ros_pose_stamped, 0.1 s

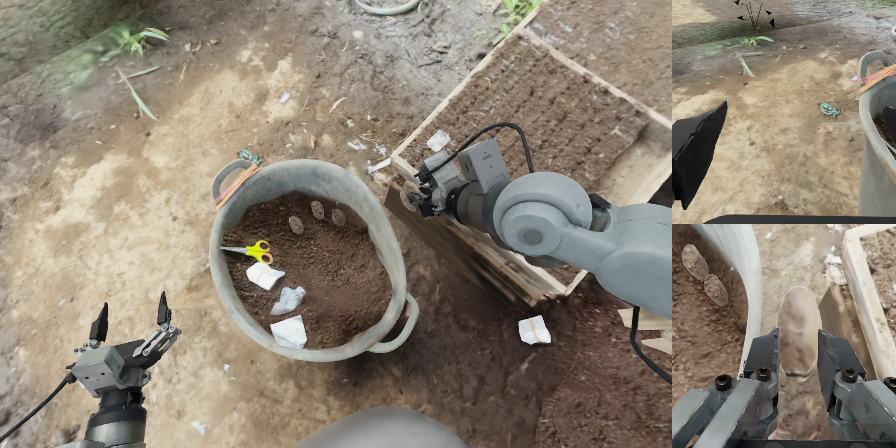R 553 -334 415, 56 6 -82, 14 -99 2, 20. L 544 214 443, 96 -14 -25, -15 -99 -2, 92. Camera 349 -78 992, 33 -14 -94, -38 -93 0
right_pose: {position: {x: 0.5531, y: -0.3343, z: 0.4152}, orientation: {x: -0.953, y: -0.068, z: -0.296, w: 0.009}}
right_gripper: {position: 0.0203}
left_pose: {position: {x: 0.5440, y: 0.2138, z: 0.4430}, orientation: {x: 0.789, y: -0.067, z: 0.610, w: 0.038}}
left_gripper: {position: 0.0922}

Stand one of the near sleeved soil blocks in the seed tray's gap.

right_pose: {position: {x: 0.5453, y: -0.3657, z: 0.4259}, orientation: {x: -0.952, y: -0.032, z: -0.304, w: -0.005}}
right_gripper: {position: 0.0000}
